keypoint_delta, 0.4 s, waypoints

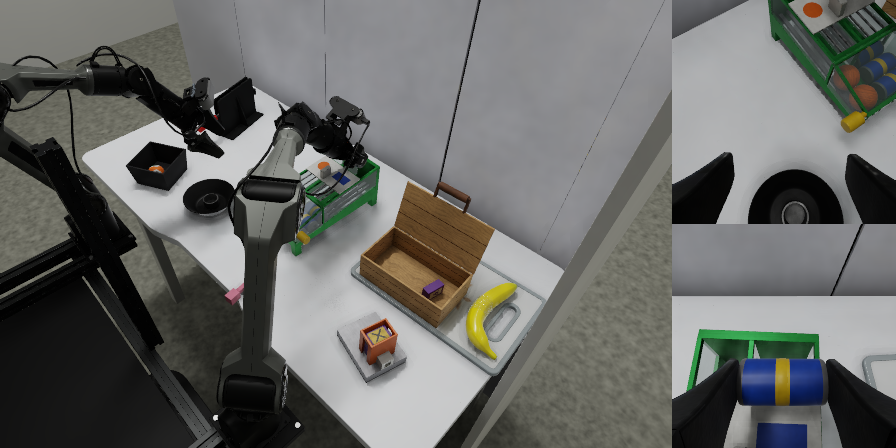R 42 660 853, 53 67 52, 70 0 -71, 57. L -269 645 875, 64 77 9, 14 0 -99, 79. Camera 836, 0 73 69, 100 0 0

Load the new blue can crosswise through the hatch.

R509513512515496495504495499 L500500500501500495499500504
